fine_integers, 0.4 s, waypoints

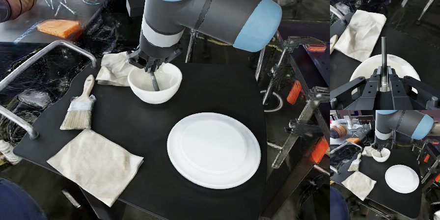R 552 -15 78, 25 -48 -84, -89 -46 0, 9. Camera 457 457 393, 10 -71 -70, -99 -12 -1
55226,-1467,7834,23655,-14324,6948,940

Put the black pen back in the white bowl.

55136,-1467,7119,23590,-14270,7008,0
